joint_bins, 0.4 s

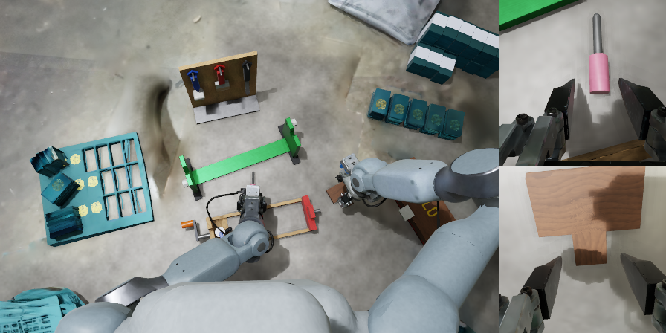R joints 8 46 -111 80 107 -28 13, 302 -350 27, -10 -5 -99, 42 -91 1, 54. L joints 61 -79 31 -78 -52 14 -53, 343 -27 21, 56 -3 -83, -6 -100 -1, 39. Camera 126 -12 1329, 23 -1 -97, -3 -100 0

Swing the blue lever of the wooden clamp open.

161 104 120 179 139 132 156 99 124 122 111 103 95 176 101 102
